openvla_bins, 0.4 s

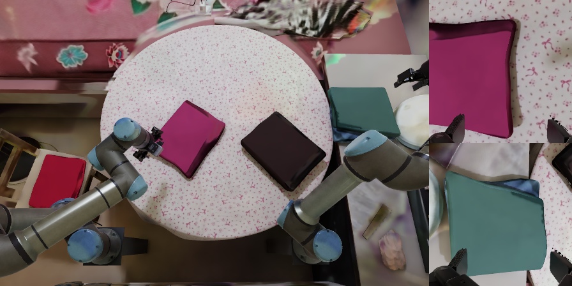R 785 -231 1174, -20 34 92, -98 -7 -19, 88. L -258 19 1201, 8 21 97, -57 81 -13, 88. Camera 1355, 2 -34 -94

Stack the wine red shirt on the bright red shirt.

128 128 128 128 128 128 255 161 158 184 128 128 128 255
